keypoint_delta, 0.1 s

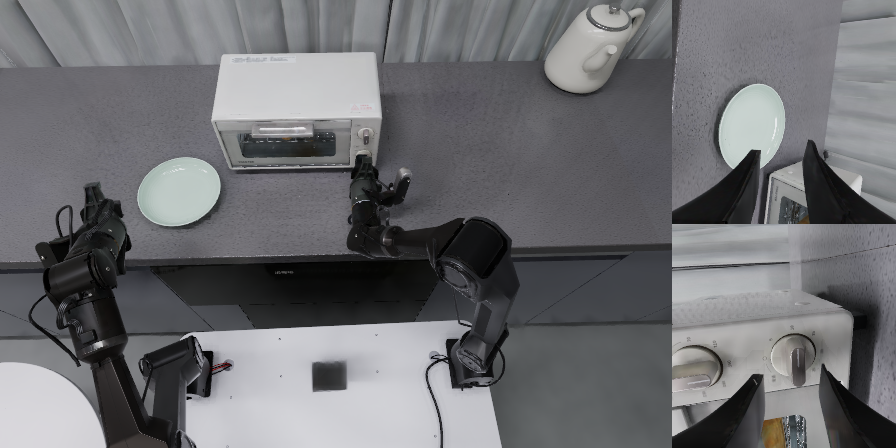R 57 761 565, -1 17 99, -3 99 -17, 35. L -389 616 350, -29 59 75, -5 -80 60, 31. Camera 848, 0 88 48, 100 0 0

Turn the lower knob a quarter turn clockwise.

R502491473504493501505507499 L500500500500496503500503497
